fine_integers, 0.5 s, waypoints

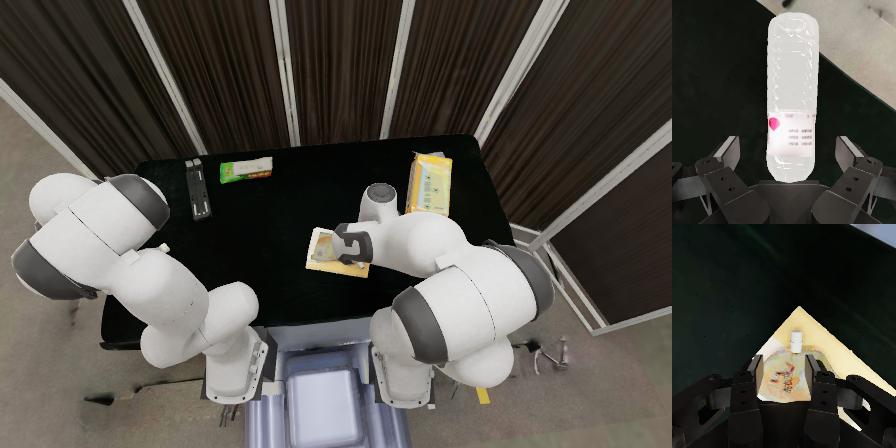R 289 -144 111, -2 1 -100, -53 85 2, 38. L 257 602 100, -13 12 -98, 73 68 -1, 85. Camera -175 -42 1151, 47 0 -88, 2 -100 1
28902,-14440,11050,8575,-30092,-233,3809,25739,60151,9998,-11816,-27266,-885,8497

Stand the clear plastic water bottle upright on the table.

33480,-19466,17035,8297,-30237,18,3856,25389,61255,5595,-12082,-27282,-1035,8498
